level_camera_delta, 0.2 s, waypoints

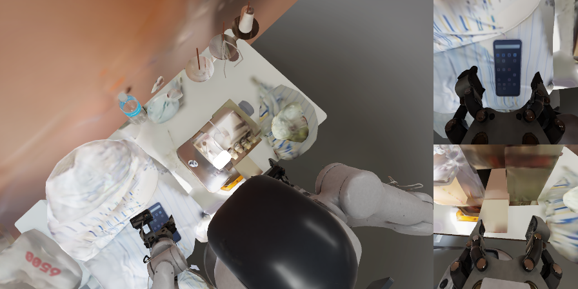R 172 1223 157, -68 34 65, 71 4 71, 91. L -212 1168 -58, -29 87 41, 84 2 54, 102. Camera 1269, 0 98 20, 100 0 0

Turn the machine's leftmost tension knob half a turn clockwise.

R497489500488504515488 L500500500500500500501
